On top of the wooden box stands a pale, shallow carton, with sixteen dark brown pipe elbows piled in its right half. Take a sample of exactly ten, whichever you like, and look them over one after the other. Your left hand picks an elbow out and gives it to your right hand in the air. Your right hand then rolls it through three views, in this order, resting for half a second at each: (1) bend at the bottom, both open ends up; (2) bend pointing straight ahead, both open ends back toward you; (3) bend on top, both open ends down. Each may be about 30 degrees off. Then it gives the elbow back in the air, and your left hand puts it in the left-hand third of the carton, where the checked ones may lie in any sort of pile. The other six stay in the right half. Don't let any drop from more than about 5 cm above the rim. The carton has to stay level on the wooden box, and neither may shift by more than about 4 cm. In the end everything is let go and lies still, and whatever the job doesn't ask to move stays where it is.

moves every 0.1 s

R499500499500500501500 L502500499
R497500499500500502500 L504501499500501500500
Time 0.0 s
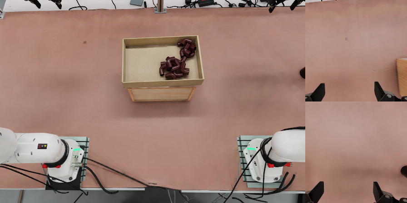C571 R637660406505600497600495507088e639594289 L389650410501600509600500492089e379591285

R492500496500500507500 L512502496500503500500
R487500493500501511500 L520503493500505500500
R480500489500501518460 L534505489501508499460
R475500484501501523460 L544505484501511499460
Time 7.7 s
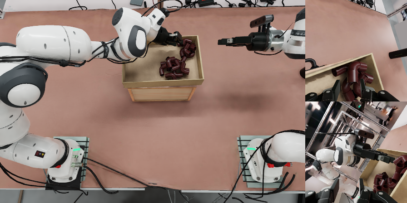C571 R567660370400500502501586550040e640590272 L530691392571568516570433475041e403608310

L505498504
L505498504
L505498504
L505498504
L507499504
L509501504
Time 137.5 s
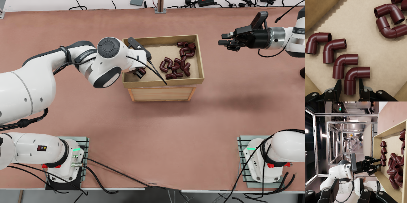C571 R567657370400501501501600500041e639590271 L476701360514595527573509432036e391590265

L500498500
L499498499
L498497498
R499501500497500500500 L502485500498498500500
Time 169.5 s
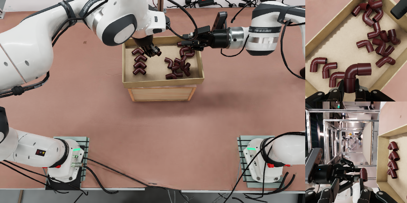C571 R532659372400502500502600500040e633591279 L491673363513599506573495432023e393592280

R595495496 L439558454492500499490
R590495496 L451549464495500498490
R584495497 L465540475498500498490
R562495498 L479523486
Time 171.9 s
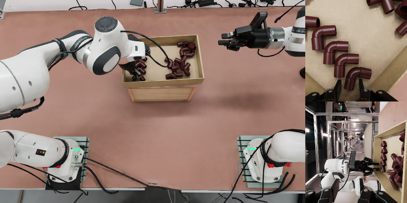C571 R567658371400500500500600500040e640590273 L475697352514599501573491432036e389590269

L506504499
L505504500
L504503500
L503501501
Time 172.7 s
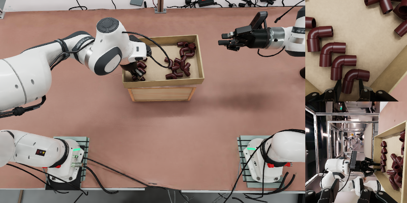C571 R567658371400500500500600501040e640590273 L477698352514599501573490432036e390590270

R500501500504500500500 L503484502500503501500
R500501500507500500500 L504472503500506501500
R500501500511500500500 L517466511501520503500
R500501501514500500500 L528463520503533504500
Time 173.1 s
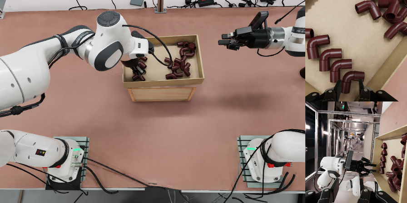C571 R567658371400500500500600509040e640590273 L480691353515599500564490424036e390591272

R500501501512500500500 L543475532505545506500
R500500501509500500500 L555489543505551507500
R500500501505500500500 L564501549504554507505
L569508553502555507505
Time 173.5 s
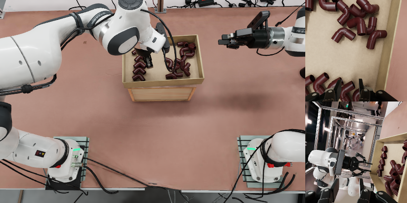C571 R567658371400500500500598518040e640590273 L495685362510599501517499401038e396595287

L563509552502553507505
L557506549502551506500
L540502537502538505500
L525498527502525504500
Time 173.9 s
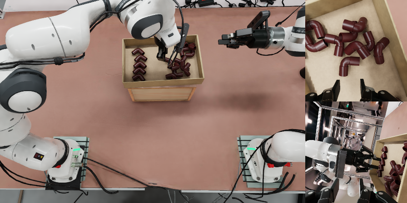C571 R567658371400500500500598518040e640590273 L512689372507600497468500405041e407608308

L510494517502513503500
L501491512503506503500
L496491509503502503500
L494492507504501504500
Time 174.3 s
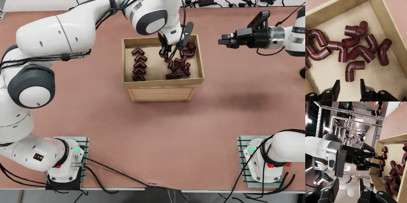C571 R567658371400500500500598519040e640590273 L515689374507600496461499408041e410612311

L494494506504501504500
L494496506504501504500
L496496505503500503500
L497498504
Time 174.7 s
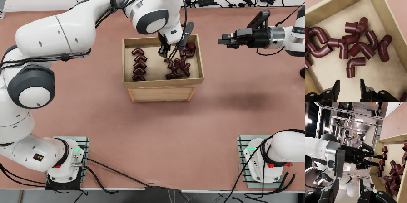C571 R567658371400500500500598519040e640590273 L514687375504600499459500409041e410612311

L499499502
hold
hold
hold
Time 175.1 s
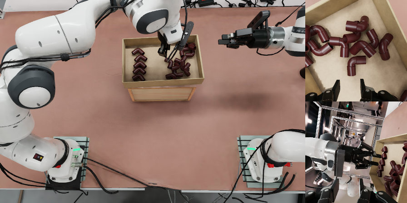C571 R567658371400500500500598518040e640590273 L513687376503600500460501409041e410612311

hold
hold
hold
hold
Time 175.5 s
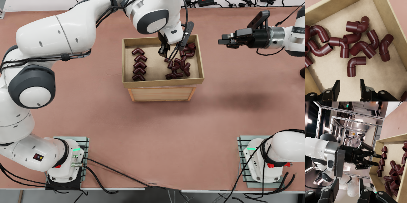C571 R567658371400500500500598518040e640590273 L514687376503600499460501408041e410612311

hold
L500502500
L500505500
L501514500500500502500
L502522500
L503529500500500503500
L503531500
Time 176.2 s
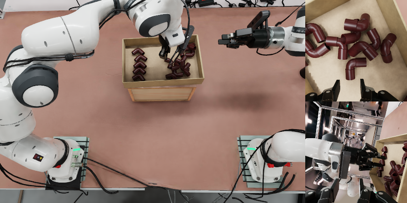C571 R567658371400500500500598518040e640590273 L514693375500600499460499408041e412614313

L502525502
L501518503
L500509504
L499504503
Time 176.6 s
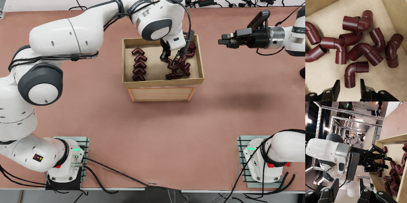C571 R567658371400500500500598518040e640590273 L515698375500600498460498408041e413616314

L498501502
L498500502
L498501502
L498501502
L497503501
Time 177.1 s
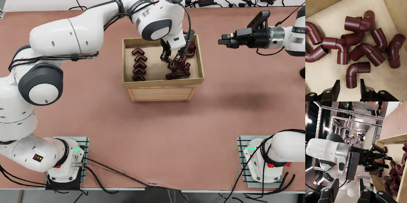C571 R567658371400500500500598518040e640590273 L515699376500600499461499408041e413616314

L497505500
L496510499
L496514498
L496514498
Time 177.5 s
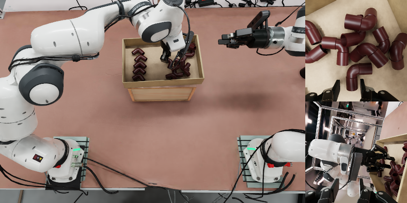C571 R567658371400500500500598518040e640590273 L515701376501600499460499408041e413616314

L497512499
L497507499
L498504499
L498502499
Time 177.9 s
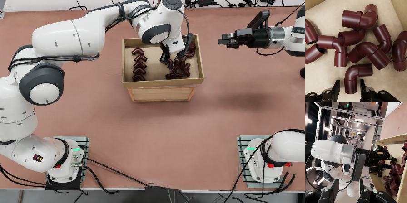C571 R567658371400500500500598518040e640590273 L515704376500600499460499408041e413616314

L498501500
L498501500
L498501500
L498501500501500500460
L498500499501500500460
L498500499501500500460
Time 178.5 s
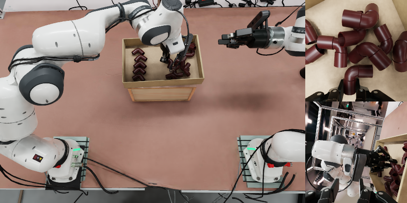C571 R567658371400500500500598518040e640590273 L515704376501600500460500408024e413616314

L498498499500500500476
L498498499500500501477
L498498499500500501477
L498498499500500501477
L498498499
L498498499
L498498499
L498499499
L498498500
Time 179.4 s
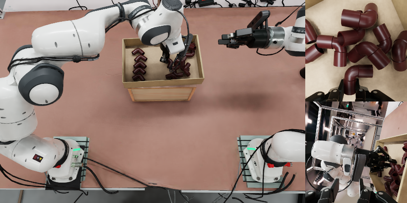C571 R567658371400500500500598518040e640590273 L515704376500600500460500408023e413616314

hold
L500488500
L500479500
R496500500 L499460499501494499490
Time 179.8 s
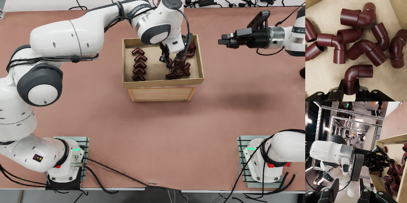C571 R567658371400500500500598518040e640590273 L514702376499600500460500408023e413615314

R493500500499500500500 L499445499501488497490
R473500499496500500500 L494435495502473494490
R454499499494500500500 L488431491502460492490
R429497500491501501500 L480437487501451489490
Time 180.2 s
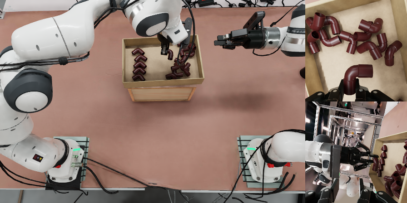C571 R563659370400501500501598517040e639590273 L512685376501600506482506402023e410609308

R413495500490501502500 L473444486501448488490
R406494501489501502500 L469452485500446487490
R406494502488501502500 L469457486500446486490
R423495505489501502500 L475467487499452486490
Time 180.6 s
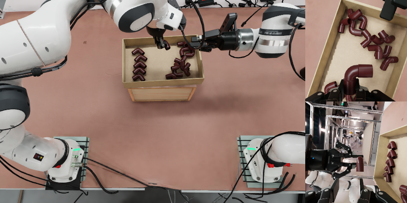C571 R533658368400502499501600509040e634591275 L503666373508599512544508411023e401598294

R439496508490501502500 L481475489499458487490
R464496511492502502500 L491487492498473490490
R482496512494503503500 L498496494498485492490
R493496511495503503500 L505501497497494494490
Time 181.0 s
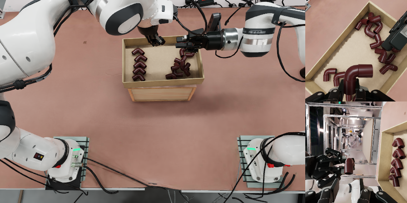C571 R521658369400502498501600504040e631592280 L497660371510598517569505428023e396594285

R497496509496503502500 L507503498497498495490
R498495507496503502500 L509502499497499495490
R498495507497503502500 L509500499498500495490
R498496505497502502500 L508500500498500496490
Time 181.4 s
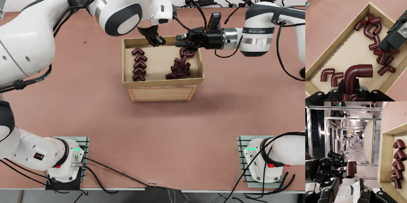C571 R521657370400500499500600502040e631592280 L498661371513598516570502429023e396594285

R498498502 L505500500
L503500499
L502500500
hold
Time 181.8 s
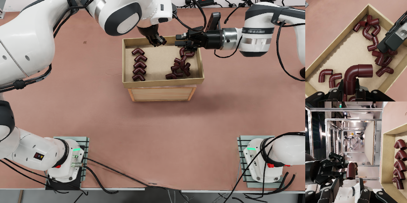C571 R521657370400499500499600500040e631592280 L499661371514598515571500429023e396594285

hold
hold
hold
hold
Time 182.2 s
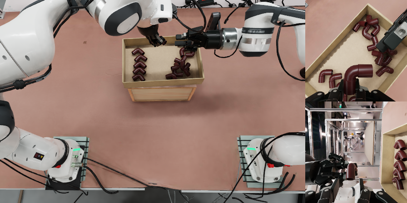C571 R521657371400499500499600500040e631592281 L499661371514598515570501429023e396594285

hold
hold
R497500499
R494500499500501500500
R487500498500503500500
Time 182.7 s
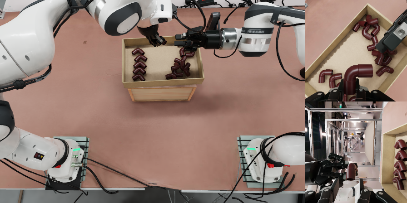C571 R520657371400499501499600500040e631592281 L499661371514598515570501429023e396594285

R481500496499503500500
R481500495500503500500
R483500495
R490501497
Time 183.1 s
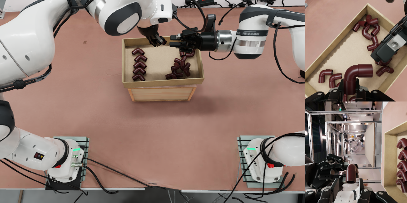C571 R515657369400499503499600498040e630592280 L499661371514598515570501429023e396594285

R495501500
R498502501
R499502501
hold
hold
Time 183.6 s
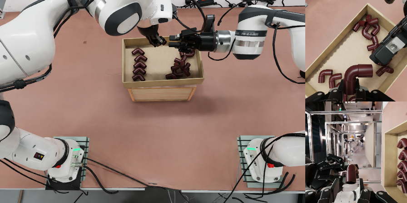C571 R514657369400499504499600498040e630592280 L499661371514598514570501429023e396594285

R496501500
R494500500
R488500501
R482500502
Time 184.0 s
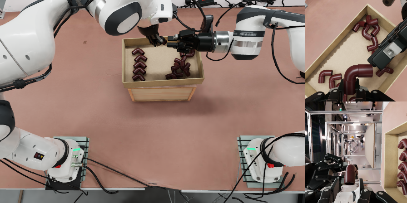C571 R512657369400499504499600499040e629592281 L499661371514598514570500429023e396594286

R483500502
R484500502
R490501501
R495501501
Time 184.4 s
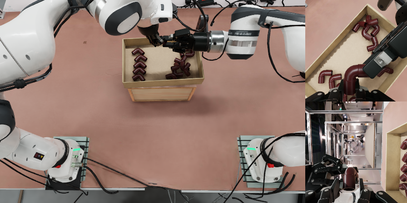C571 R507657369400499504499600499040e628593283 L499661371514598514570500428023e396594286

hold
hold
R500499500500501500460
R500499500500501500460
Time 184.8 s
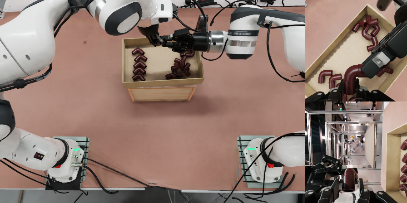C571 R507657370400499504499600499040e628593283 L499661371514598514570500428023e396594286

R500499499500500500460
R500500499500500500477
R500500499500500500477
R500500499500500500477
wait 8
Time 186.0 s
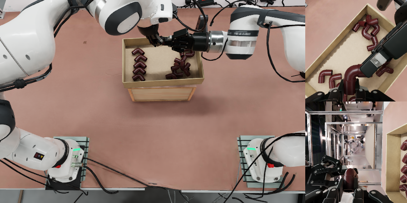C571 R507657370400499504499600499022e628593283 L499661371514598514570500428023e396594286

L501500500500500500518
L501500500500500500518
L501500500500500500518
L501500500500500500512
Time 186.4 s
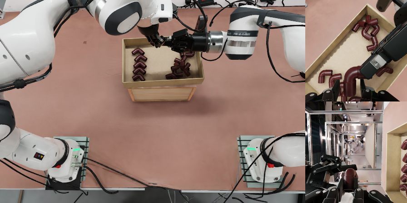C571 R507657369400499504499600499022e628593283 L499660371514598514570500428041e396594286

R502500501
R503500502
R503500502
R503500501
R502499501
R502499500
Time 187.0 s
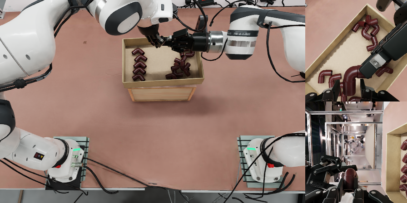C571 R507657370400499504499600499022e628593283 L499661371514598514570500428041e396594286

hold
L499498500
L499497499
L497485497
L495474495
R501499499490500500490 L494463493
R501499499481499500490 L493457492
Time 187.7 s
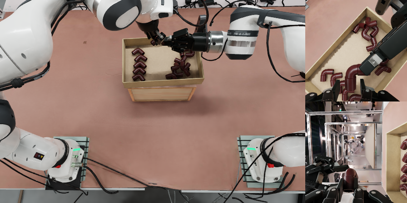C571 R507657370400499505499600498022e628593283 L499656371514598514570500429041e396594286

R501499499463499501490 L493466491502500498500
R501499499449498501490 L493477491503501497500
R501499499440498500490 L491489490505501496500
R501499499437498500490 L489496491506501494500
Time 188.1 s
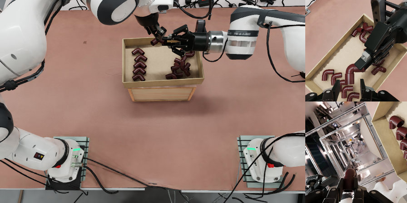C571 R507657370400499504497585448022e628593283 L500647370518597516570499428041e395593283

R500500498436497500490 L486500492508500493500
R500500498435497499490 L481502492509500493500
R500500497435497499490 L478502492509499494500
R500500497435497499490 L477501492510499494500
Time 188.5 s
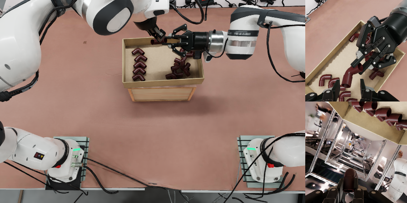C571 R507657370400499504496541409022e628593283 L501647369524595520569498428041e392592278

R500501497445497498490 L478501493508499495500
R500501497455497498490 L479501494506499497500
R500501497472497498490 L481501496505499498500
R500501496485497497490 L484500497504500499500
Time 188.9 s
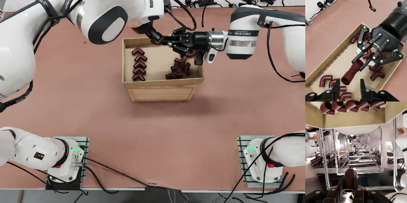C571 R507657370400499504497491400022e628593283 L499647367528593525570498428041e390590271

R500502496493497497490 L486500498
R499502496496497497490 L486500498
R499502496497497497490 L487500498
R499501496498497497490 L489501497
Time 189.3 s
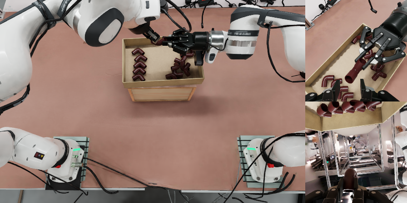C571 R507657370400500503498487401022e628593283 L496647368529592527569499428041e389590268

R499500497499498498490 L494502497
L498502498
hold
L503501501
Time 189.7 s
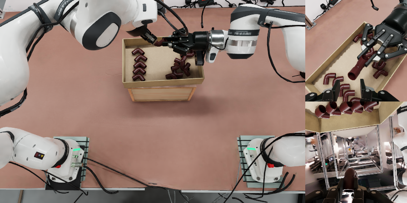C571 R507657369400501501499486401022e628593282 L494647366528592528570500428041e388590266

L503500501
L503500501
R500501501511500500490 L503500501
R500501501522500500490 L503500501
R500501501543499500490 L503500501
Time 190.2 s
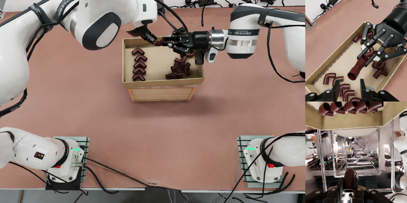C571 R507657369400502501499499400022e628593282 L494647366528592528570500428041e388590266

R500501501559499500490 L503500501
R500501501569499501490 L503500501
R500501501573499501490 L503500501
R499501501575499501490 L503500502
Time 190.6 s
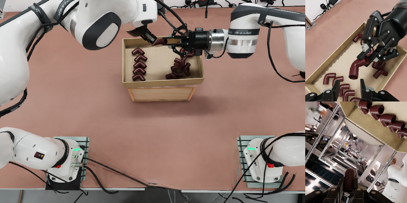C571 R507657369400502501500562422022e628593282 L494647366528592528570500428041e388590266

R499501501575498501490 L503500502
R499501501564498501490 L503500502
R499501501553499501490 L503500501
R499501501534499501490 L502500501
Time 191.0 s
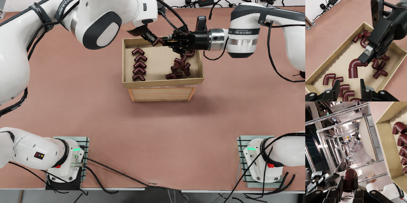C571 R507657369400502501502595470022e628593282 L495647367529592528570500428041e388590266

R499501501519499501490
R499501501509499501490
R499501501505500501490
R499501501504500501490
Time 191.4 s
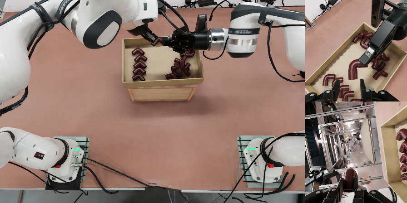C571 R507656369400502501502599483022e628593282 L495647367529592528570500428041e388590267

R499502501503500501490
R499502501
R499502501
R499502501
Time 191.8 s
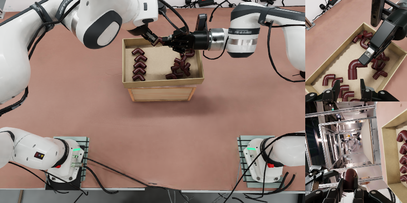C571 R507657369400502501502599486022e628593282 L495647367529592527569500428041e388590267

R499502501
R499501501
hold
R499500501511500501490
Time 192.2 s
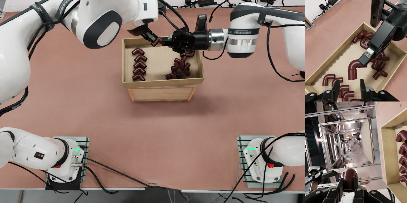C571 R507657369400502501502599487022e628593283 L495647367529592527569500428041e388590267

R500499501522500501490
R500498501542499501490
R499497501557499501490
R499497501566499501490
